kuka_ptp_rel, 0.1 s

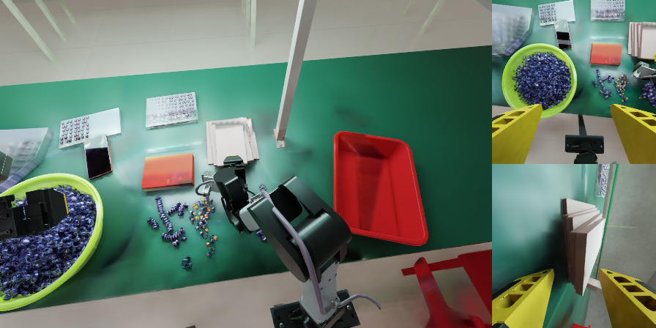R joints 25 115 44 42 28 -76, 449 -108 46, 89 -10 -44, 44 -4 90, 60. L joints 13 77 99 -83 6 11, 279 278 323, 49 2 -87, 2 -100 -1, 94. Camera 68 -68 705, 50 -11 -86, -21 -98 0

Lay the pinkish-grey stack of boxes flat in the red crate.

R: PTP_REL {A1 -0.60, A2 0.99, A3 1.30, A4 -0.50, A5 -0.25, A6 -0.42}
R: GRIP(49.7)
